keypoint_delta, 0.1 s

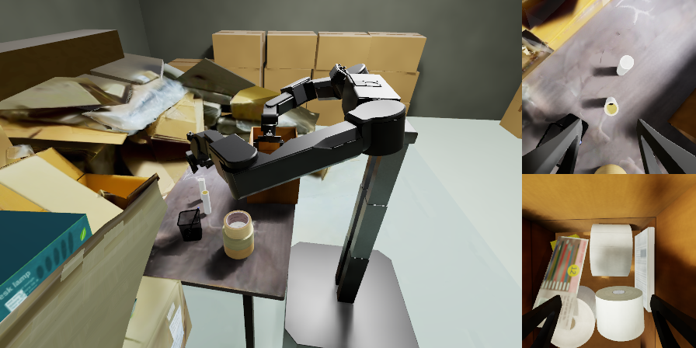R 36 611 1040, -2 91 -41, -100 0 5, 91. L -236 562 860, -27 90 34, 79 1 61, 55. Camera 793, 0 56 83, 100 0 0

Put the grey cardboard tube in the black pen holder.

R499507496502500497493499500 L498531500507502497501503491
